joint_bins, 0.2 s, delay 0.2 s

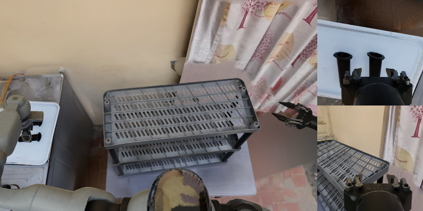R joints -141 13 115 88 66 -16 -74, 419 -442 603, 58 74 -34, 79 -61 0, 63. L joints 97 16 -31 -78 -8 5 67, 373 676 309, -3 21 -98, -99 -15 0, 63. Camera -48 53 1510, 45 -1 -89, 2 -100 2

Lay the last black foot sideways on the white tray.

128 128 128 128 128 128 128 159 120 132 135 127 124 127 129 159
